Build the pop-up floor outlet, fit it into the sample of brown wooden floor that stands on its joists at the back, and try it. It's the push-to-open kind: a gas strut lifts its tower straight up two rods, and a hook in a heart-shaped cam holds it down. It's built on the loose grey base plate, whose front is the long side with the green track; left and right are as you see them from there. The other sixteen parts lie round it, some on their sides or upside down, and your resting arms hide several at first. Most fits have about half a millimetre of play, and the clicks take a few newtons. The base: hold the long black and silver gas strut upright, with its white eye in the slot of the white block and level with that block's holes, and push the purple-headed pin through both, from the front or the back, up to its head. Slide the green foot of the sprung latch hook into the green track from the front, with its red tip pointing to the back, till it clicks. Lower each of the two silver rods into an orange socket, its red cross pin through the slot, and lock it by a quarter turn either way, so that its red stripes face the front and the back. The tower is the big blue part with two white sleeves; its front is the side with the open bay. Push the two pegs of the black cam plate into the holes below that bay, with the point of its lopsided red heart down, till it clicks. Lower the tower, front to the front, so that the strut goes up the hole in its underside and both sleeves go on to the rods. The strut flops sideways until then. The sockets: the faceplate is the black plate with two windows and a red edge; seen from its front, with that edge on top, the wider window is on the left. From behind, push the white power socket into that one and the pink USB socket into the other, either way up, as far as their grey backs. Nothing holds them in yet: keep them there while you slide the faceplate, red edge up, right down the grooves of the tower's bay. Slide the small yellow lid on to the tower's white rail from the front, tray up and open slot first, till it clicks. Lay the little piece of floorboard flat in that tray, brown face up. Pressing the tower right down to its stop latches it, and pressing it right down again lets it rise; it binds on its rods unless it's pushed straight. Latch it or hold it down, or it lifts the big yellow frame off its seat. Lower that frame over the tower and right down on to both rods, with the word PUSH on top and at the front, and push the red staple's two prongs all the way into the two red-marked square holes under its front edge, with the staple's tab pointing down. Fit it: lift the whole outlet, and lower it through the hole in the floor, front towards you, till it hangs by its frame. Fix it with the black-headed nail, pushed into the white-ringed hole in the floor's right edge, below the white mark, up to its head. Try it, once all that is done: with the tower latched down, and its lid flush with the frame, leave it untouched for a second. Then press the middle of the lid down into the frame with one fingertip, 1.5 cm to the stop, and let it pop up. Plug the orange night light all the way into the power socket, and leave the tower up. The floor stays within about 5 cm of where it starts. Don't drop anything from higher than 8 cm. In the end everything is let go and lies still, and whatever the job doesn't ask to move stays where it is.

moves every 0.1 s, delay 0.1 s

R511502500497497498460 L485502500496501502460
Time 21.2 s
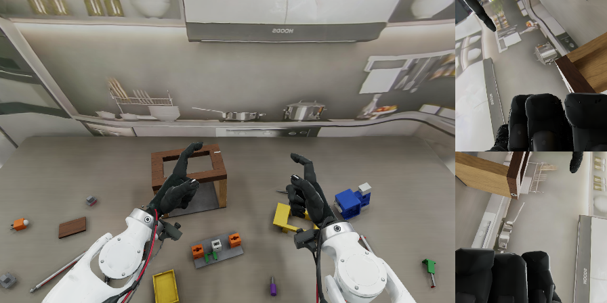C544 R529619346414463535480463409095e575618219 L487620348594465505502517599101e415618236

R521505500494494496460 L470504500492502503460
R526503502495495495460 L465505500493502504460
R526503502494496496467 L466505499492502505462
R527504502493495496483 L464506499491502505476
R526504502495495495500 L465504500493502505500
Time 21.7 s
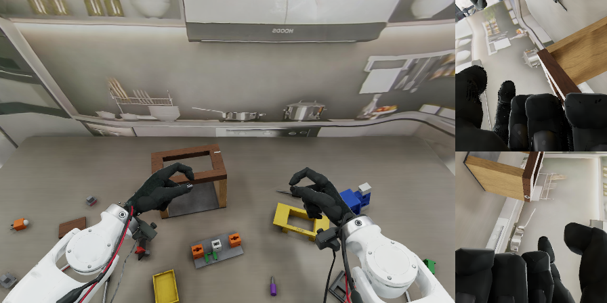C544 R539622345408472529487453413019e584614221 L472622348596471505505532595019e405614234

R526504502495495495500 L465505500492502505500
R527505501493494495500 L464505500491503504500
R526503502494495495500 L466504500492502504500
R526503503495495496500 L465505501492502505500
R526504502494494496500 L463505500492502505500
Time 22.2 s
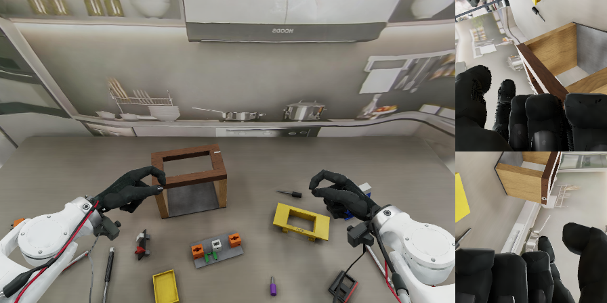C544 R551625345404482520493444417019e593607225 L456625347598478503507547588019e395607234

R526503503494496496500 L464504502493501505500
R526503503494496495500 L465504502492502504500
R527504502493494495500 L463504502491502504500
R525504502494495496500 L464503503492501505500
R525504502494495496500 L464503502493502505500
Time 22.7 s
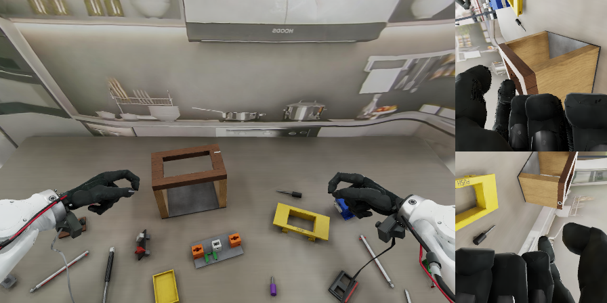C544 R564627346401492512496435424019e600601231 L439627347599486502507560580019e388600237

R525505501493494496500 L463504501492503504500
R525503503494495496500 L465503502492502504500
R524504503495495496500 L466503503492501504500
R525505502494494495500 L464503502492502504500
R524504503494495496500 L465503502492502504500
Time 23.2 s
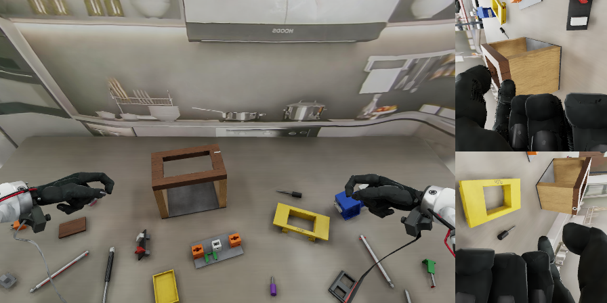C544 R576630345400500501499427432019e603595240 L422630346600493498506572569019e384594242

R525503503494495496500 L465502503492501504500
R525504502494494496500 L465503503492501505500
R523502503495495496500 L468502503493502504500
R514501504497498498500 L480499503497501502500
R510501503497498499500 L485499504497500502500
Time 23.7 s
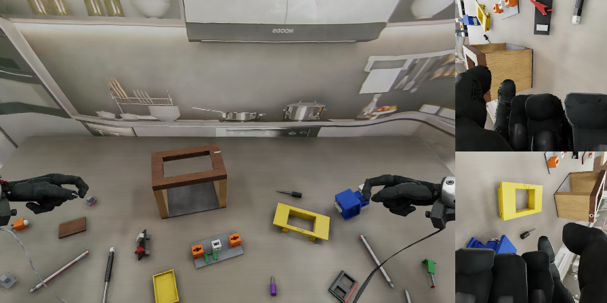C544 R587632346400506492500421439019e603590251 L406631347600499496504580560019e383589250

R510503501497497498500 L485502500496501502500
R510501502497498498500 L485501502497501501500
R508500502498498499500 L488501502497501501500
R506500502498498499500 L491501502
R505500501 L493500501498500501500
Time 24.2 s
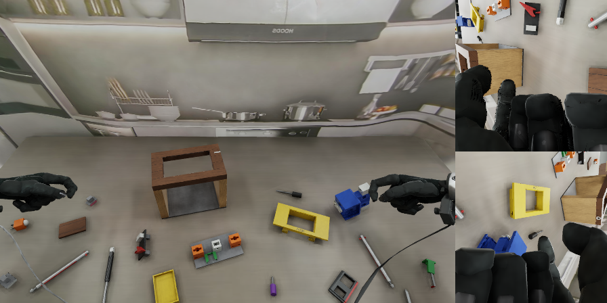C544 R592633346401509487500417444019e601587258 L400632347600501494503584555019e384587256

R505500501499499499500 L494501500
R505502500 L494501501498501501500
R504501501499499500500 L493502501
R503501501498499500500 L495500502499500500500
L498500501
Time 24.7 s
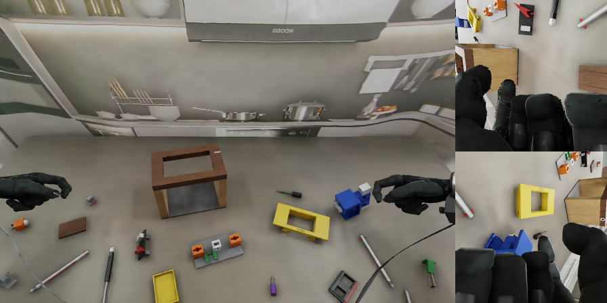C544 R594634346401509486500416446019e600585261 L396633347600502493502585552019e385585259

hold
hold
hold
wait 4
R502495506501502496500 L508503498502500502519
R504491513501505493500 L516506496505500504519
